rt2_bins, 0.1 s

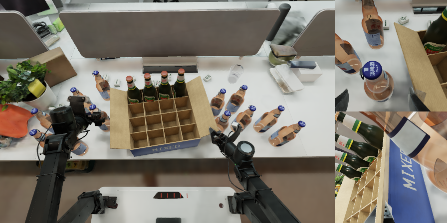R 305 -196 153, 84 49 -24, 9 -56 -82, 4. L 347 330 244, 78 -2 -62, -3 -100 0, 61. Camera -8 2 896, 48 0 -87, 0 -100 0

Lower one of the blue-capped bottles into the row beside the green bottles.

0 128 128 128 128 128 128 255 126 129 127 128 128 129 74
